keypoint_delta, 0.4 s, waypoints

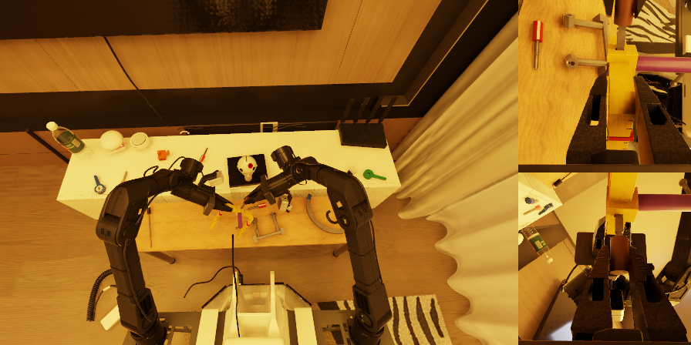R -38 793 301, -88 35 -33, 12 -51 -85, 14. L -103 816 280, 85 49 -20, 10 -52 -85, 18. Camera 982, 0 89 45, 100 0 0

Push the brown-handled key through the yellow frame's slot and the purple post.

R499503496500492491497506515 L500499500498510515502492485
